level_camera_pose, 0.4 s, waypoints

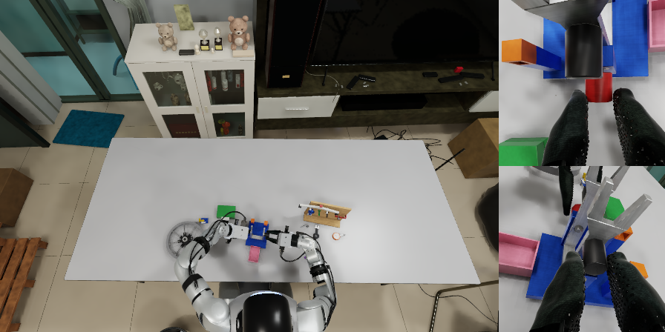R 85 1080 273, -90 33 28, 16 -34 93, 17. L -27 1114 291, 57 81 12, -16 26 -95, 18. Camera 1169, 0 87 49, 100 0 0
R521770318410533528516466593017 L493778323557581512484526405018

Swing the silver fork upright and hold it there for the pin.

R521770318410532528516466593014 L494778323558581512483526405000
